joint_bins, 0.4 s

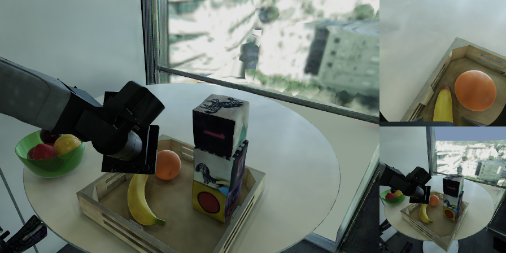R joints -17 111 74 -16 -33 -37, 455 -67 62, 63 38 -67, 51 -86 0, 57. Camera 152 -406 433, 73 48 -50, 56 -83 2

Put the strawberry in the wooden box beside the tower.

156 88 141 70 157 142 195
